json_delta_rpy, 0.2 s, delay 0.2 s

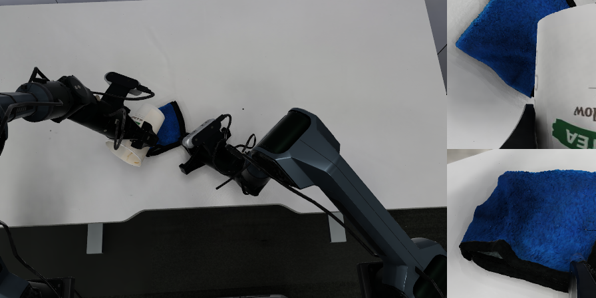R 341 58 19, 56 65 -51, 67 -72 -19, 15. L 322 153 116, 2 -37 -93, -48 -82 31, 72. Camera 15 -14 942, 31 -2 -95, -5 -100 0

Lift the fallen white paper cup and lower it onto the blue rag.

{"right": {"position": {"x": -2.6, "y": 7.7, "z": -0.6}, "rotation": {"roll": 0.1, "pitch": -0.1, "yaw": 0.0}, "grip": 0.14}, "left": {"grip": 0.62}}
